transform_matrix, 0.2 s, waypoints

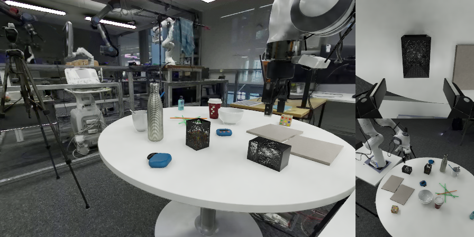R 362 83 169, -1 -1 -100, 12 -99 1, 87. Camera 71 625 300, 82 -51 -26, -53 -85 1
matrix: 0.993 0.122 -0.013 0.362 0.121 -0.993 -0.014 0.083 -0.015 0.012 -1.000 0.169; gripper: 0.087

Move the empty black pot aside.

matrix: 0.991 0.130 -0.006 0.364 0.130 -0.991 -0.009 0.079 -0.007 0.009 -1.000 0.141
